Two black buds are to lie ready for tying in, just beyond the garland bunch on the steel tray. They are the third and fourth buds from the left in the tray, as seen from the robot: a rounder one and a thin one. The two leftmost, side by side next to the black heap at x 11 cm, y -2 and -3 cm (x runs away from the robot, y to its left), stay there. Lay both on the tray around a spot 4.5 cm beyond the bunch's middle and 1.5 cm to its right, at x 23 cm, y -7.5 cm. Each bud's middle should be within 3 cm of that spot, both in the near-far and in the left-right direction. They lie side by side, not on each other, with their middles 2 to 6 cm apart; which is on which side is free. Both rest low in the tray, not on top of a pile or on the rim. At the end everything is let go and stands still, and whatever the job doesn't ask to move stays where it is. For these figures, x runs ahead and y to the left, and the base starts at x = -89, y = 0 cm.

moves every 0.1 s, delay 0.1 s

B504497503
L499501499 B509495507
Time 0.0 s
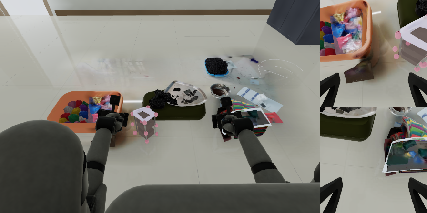C546 R580659383511567574598481503089e572605268 L441655385487566574598522498089e452603268

L499501499 B513493510
L498501498 B516491512
B516490513
B516490513
B516490512
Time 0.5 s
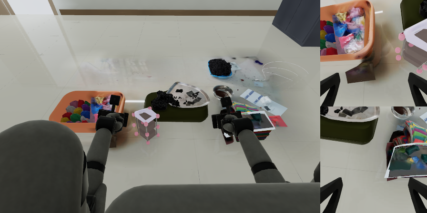C546 R577659387510567574598481505089e570605271 L437655387485566574598522500089e451603269

B517490512
B517490512
B517490512
B517490512
B517491512
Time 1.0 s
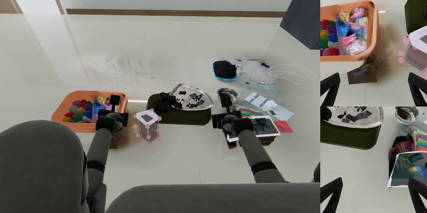C545 R581658384510567574598481504089e573603268 L441654385486566574598522499089e453602267

B516491513
B516490513
B516490512
B517490512
B517490512
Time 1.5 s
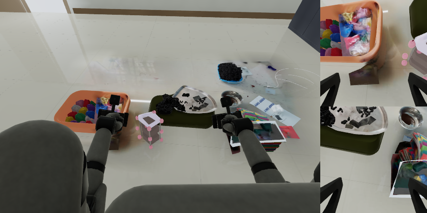C546 R577656385510567574598481504089e570601268 L437652385486566574598522500089e450600268

B517490512
B516490512
B516490513
B516490513
B517490512
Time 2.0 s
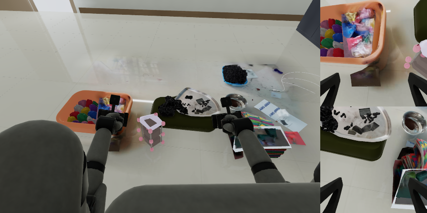C545 R578663386509567574598481505089e573608269 L438659384485566574598522501089e453607267

B517490512
B517490512
B517490512
B516490513
B516490513
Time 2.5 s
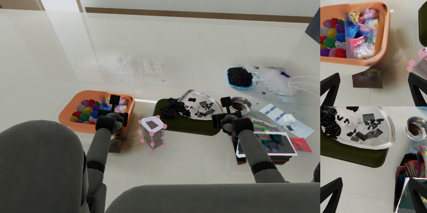C546 R580655387510567574598481504089e573601270 L440651387486566574598522499089e453600269

B516490513
B516490512
B517490512
B517490512
B517491512
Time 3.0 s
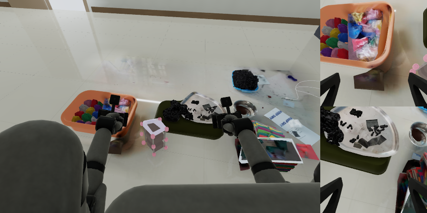C546 R580658384510567574598481504089e573604267 L440654384486566574598522500089e453603266

B516491512
B516490512
B516490513
B516490513
B517490512
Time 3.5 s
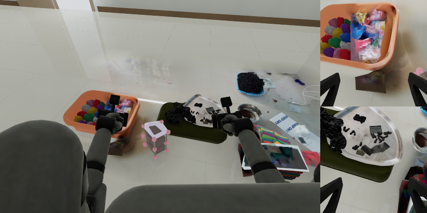C545 R578659388509567574598481505089e572604271 L438655387485566574598522500089e452603270

B517490512
B517490512
B516490512
B516490512
B516490513
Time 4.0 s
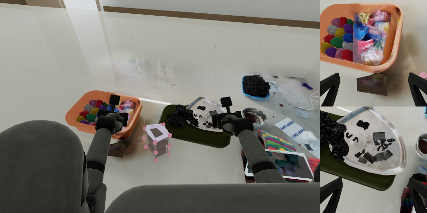C546 R580657389510567574598481504089e573603272 L440653389485566574598522500089e453602271

B516490513
B516490513
B516490512
B516490512
B516490512
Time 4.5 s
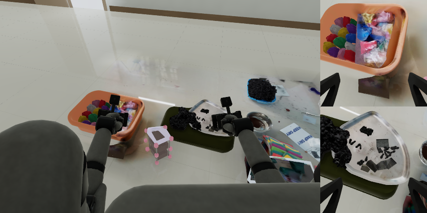C546 R579659386509567574598481506089e574604269 L439655383484566574598522501089e454603266

B517490512
B517490513
B517490513
B516490513
B516490512
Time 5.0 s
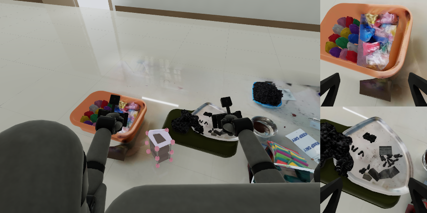C546 R580659384510567574598481505089e574605267 L441655383485566574598522500089e454603266

B516490512
B516490512
B516490512
B516490512
B516490512
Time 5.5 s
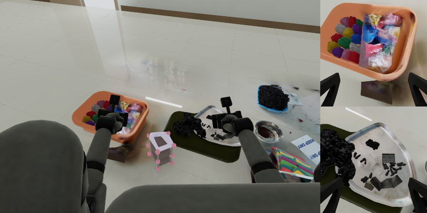C545 R581656386510567574598481504089e575601269 L441652385485566574598522500089e455600268

B516490512
B516490512
B516490512
B516490513
B517490513
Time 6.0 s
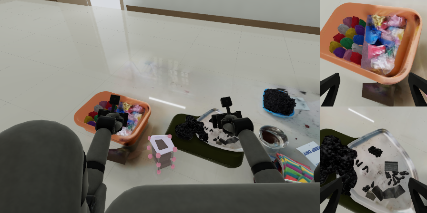C546 R583660383510567574598481504089e576606267 L443656383485566574598522500089e457605265

B517490513
B517490512
B516490512
B516490512
B516490512
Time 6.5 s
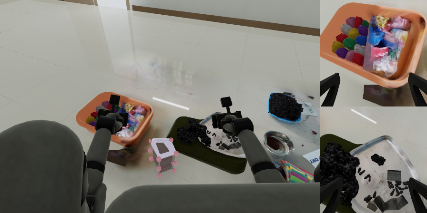C544 R585654388509567574598481505089e578599271 L445650386485566574598522500089e459598269

B516490513
B516490513
B516490513
B516490512
B516490512
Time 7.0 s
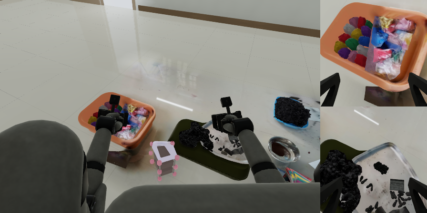C545 R580659383510567574598481504089e573605267 L440655384486566574598522499089e453603266

B516489512
B516489512
B516490512
B516490512
B516490513
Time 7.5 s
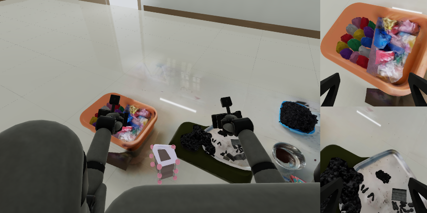C546 R583659384509567574598481505089e577604267 L443655382485566574598522501089e457603265

B516490513
B516490513
B516490512
B516490512
B516490512
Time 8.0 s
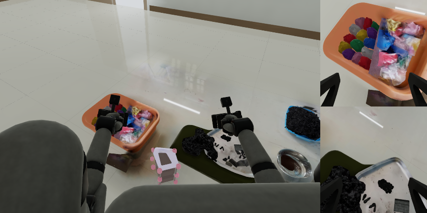C545 R581662386510567574598481504089e574608269 L441659386485566574598522500089e455607268

B516490512
B516490512
B516490513
B516490513
B516490512
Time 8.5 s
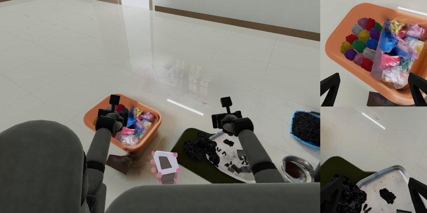C546 R579658387509567574598481505089e573604270 L439654385485566574598522501089e453602268

B516491512
B516491512
B517491512
B517491512
B517491513
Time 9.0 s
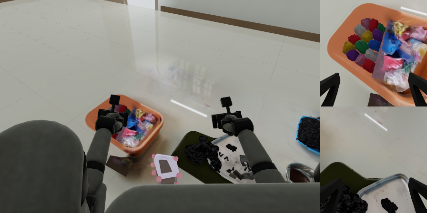C546 R577664385509567574598481505089e571610268 L438660384485566574598522501089e452608266

B517492513
B517492513
B517492512
B517492512
B517492512
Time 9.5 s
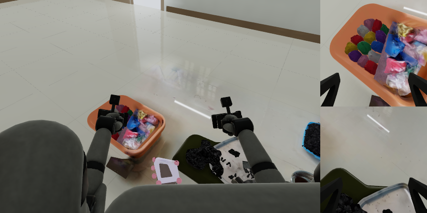C546 R581659385509567574598481505089e575604268 L441655383485566574598522501089e456603266

B517492512
B517491512
B513494508
B509496505
hold
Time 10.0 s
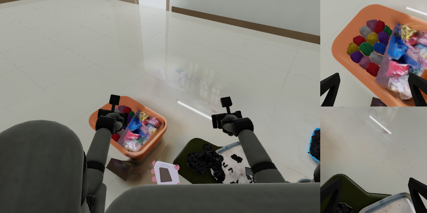C546 R581658383510567574598481504089e574604265 L441654382485566574598522500089e454602264

hold
hold
hold
hold
R504511489492500501460
R508521478484500502460
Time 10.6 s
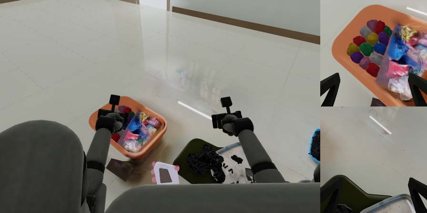C546 R576657384510570571598482504075e569600269 L436651386486566574598522499089e448599269

R510525474481500503460
R511522476482501502468
R508513486489501501484
R508514485489500502495
R509520478484500503500
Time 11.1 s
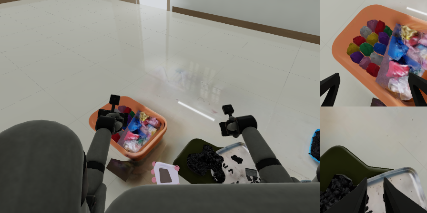C546 R581668372508588546599487508022e572597272 L436651386486566574598522499089e448599269

R509515483489500501500
R507513485489500501500
R505520479484500503500
R506514484489501502500
R508513485489501501500
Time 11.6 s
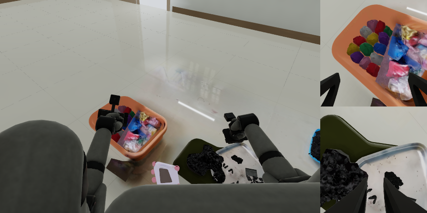C546 R584676363506596528599491509022e574594278 L436651386486566574598522499089e448599269

R507520480484500502500
R506514485489500502500
R504509491491500501500
R504513490489500502500
R505514488489500501500
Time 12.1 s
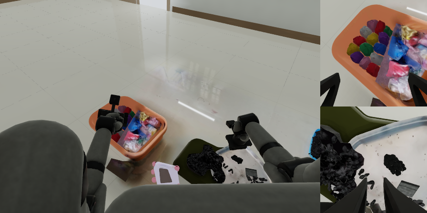C546 R589685353503600504600496509022e573587287 L436651386486566574598522499089e448599269

R499505497495499501500
R496504503497500502500
R500507501496500501500
R492509497494499502500
R492510500495499502500 L500503500
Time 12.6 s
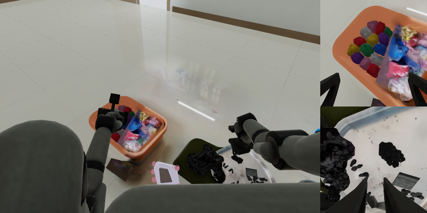C546 R590688351502600495600499509022e568580298 L437649387486565575598522499089e448602268

R498511496495500501500 L498507498
R502511496496500500500 L499504498
R502510496496499500500 L501497500
R502509496496500500500 L501497500
R502506497
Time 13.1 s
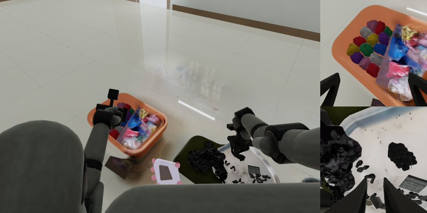C546 R595684348500599488600501509022e573577298 L443644385486565574598522499089e453600267

R502504499 L499498500
R502502500 L500496500
R502501499 L501495501
L501496501
R500502498 L500498500
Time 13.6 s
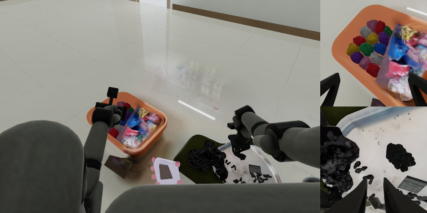C546 R594684348500599488600501509022e572578299 L441643385486566574598522499089e452602266

R502501499
hold
hold
hold
hold
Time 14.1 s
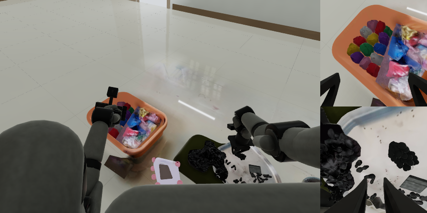C546 R594684348500599487600501509022e572579298 L441643385486566574598522499089e451602266

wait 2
R501502500e499506497
R502505498e500512492
R504510494501500499500e502519486
R504515486e504526479
R505518480500501498500e504530473
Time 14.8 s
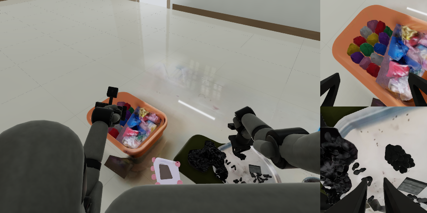C546 R596686348502599490599499510022e573584294 L441643385486565574598522499089e451602266

R502518478e504531468
R500517475501501498500e505530465
R498514475e505528462
R497512473500499499500e505524464
R495509475e503520468
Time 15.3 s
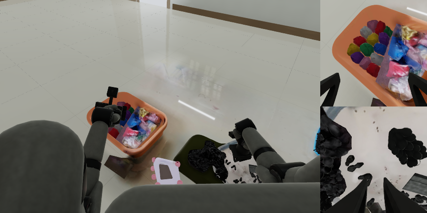C546 R596692338505600492599496509022e575596280 L441643385486565574598522499089e451602266

R494507480501499500500e502515473
R495504487e501510482
R498503492e500505492
R500502497
hold
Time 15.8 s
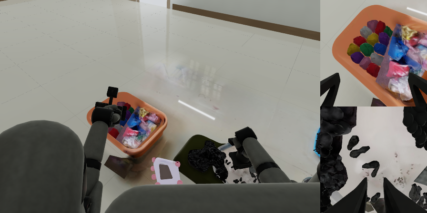C546 R594694332505600493599496510022e576601271 L441643385486565574598522499089e451602266

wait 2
R500503501
R500506501
R500510500
R500509503
R500506504
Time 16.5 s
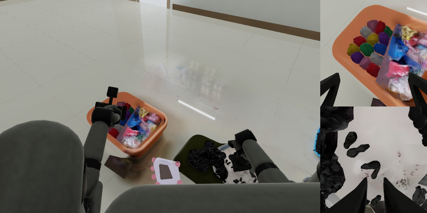C546 R594697331504600492599497510022e575601272 L441643385486565574598522499089e451602266

R500505504
R500503503500500500495
R500501503500500499495
R500499504501500499492
R499500503501500500493
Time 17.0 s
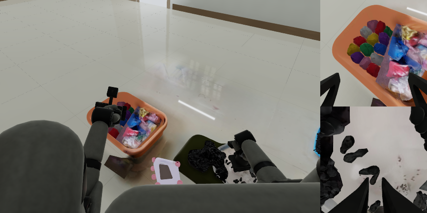C546 R594698331505600492599496510015e574600274 L441643385486565574598522499089e451602266

R500500502501500500494
R500500502501500500495
R500500502500500500495
R500502499500500500495
R499502499500500500495
